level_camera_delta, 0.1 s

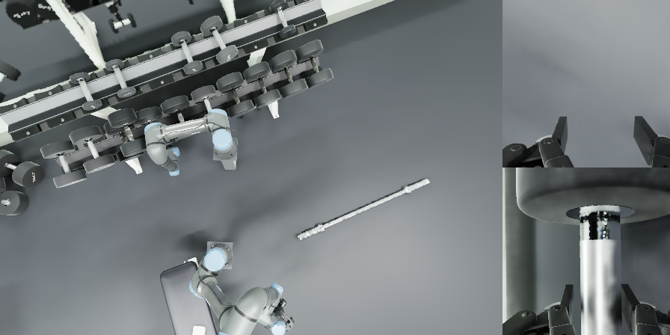R -754 2208 739, -11 64 76, 27 75 -60, 44. L 176 1885 -501, 10 98 14, -60 17 -78, 62. Camera 2266, 0 98 21, 100 0 0

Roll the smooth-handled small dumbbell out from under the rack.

R500503502500500500499 L500500500500500500499
